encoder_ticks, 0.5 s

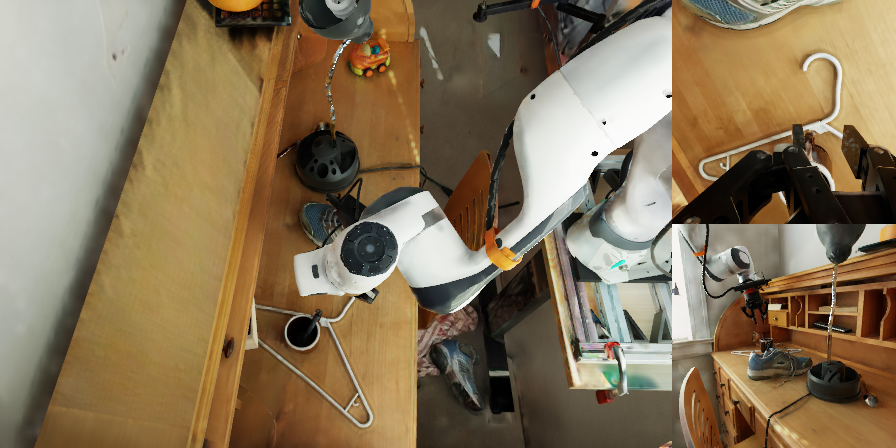R joints 12 17 7 -115 -23 134 -22, 591 150 196, 13 -23 -97, -82 53 -23, 30. Camera 574 453 1052, 3 -44 -90, -100 -3 -2
2184,2243,2126,736,1787,3569,1794,30

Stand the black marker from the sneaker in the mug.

2017,2111,2095,496,2093,3772,1805,30
